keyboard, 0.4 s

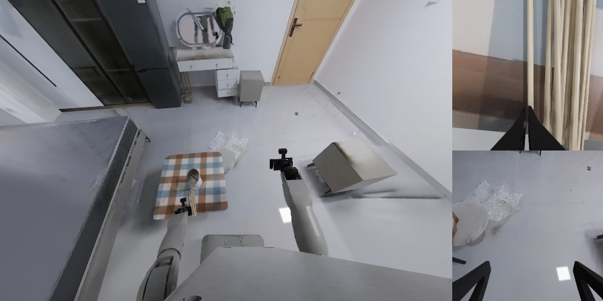R 352 734 434, 8 62 78, 99 -12 0, 89. L -311 1134 187, -6 96 29, 97 -1 25, 3. Base. Camera 1152, 0 82 57, 100 0 0

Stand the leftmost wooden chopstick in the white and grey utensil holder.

L> d1 r3 x1
